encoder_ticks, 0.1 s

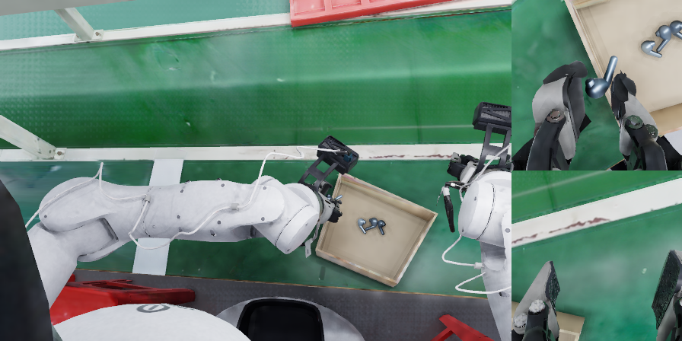R joints -96 -40 105 -117 -44 26 65, 428 -449 148, 64 -16 -75, -25 -97 0, 80. L joints 18 -95 -3 -86 28 51 -65, 359 -176 117, 36 -27 -89, -61 -80 0, 19. Camera 140 -201 856, 35 23 -91, 8 -97 -21
957,1595,3244,713,1543,2344,2784,80,2254,968,2017,1075,2371,2628,1311,19

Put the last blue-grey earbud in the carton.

957,1595,3244,713,1543,2344,2784,80,2271,850,2039,1156,2385,2666,1321,0
